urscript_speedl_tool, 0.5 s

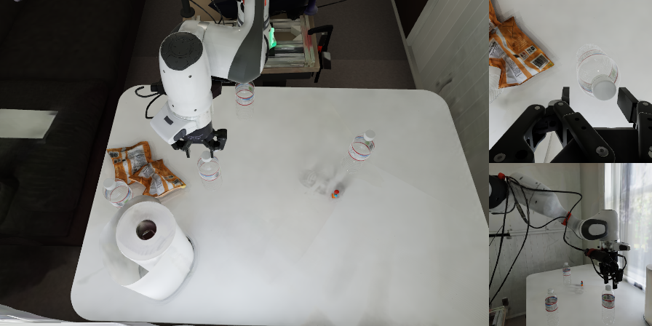R -117 712 391, -4 100 -1, 100 4 1, 57. Camera 924, 0 89 45, 100 0 0

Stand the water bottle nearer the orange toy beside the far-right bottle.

speedl(in_tool([0.000, 0.001, 0.000, -0.01, -0.01, 0.00]), a=5)
rq_move(89)
